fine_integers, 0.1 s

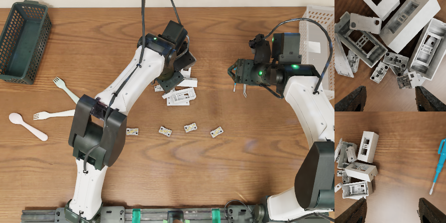R 415 -187 145, 46 42 -79, 11 -90 -41, 51. L 413 23 93, 16 -11 -98, -79 -61 -6, 48. Camera 26 34 899, 33 -1 -94, -1 -100 1
41520,-18723,14481,-26131,-38,-6721,5126,41295,2310,9335,27725,-13783,2999,4833

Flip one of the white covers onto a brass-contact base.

39951,-16828,17882,-23889,-1648,-8348,5616,42034,3444,8543,27108,-15679,2520,4338
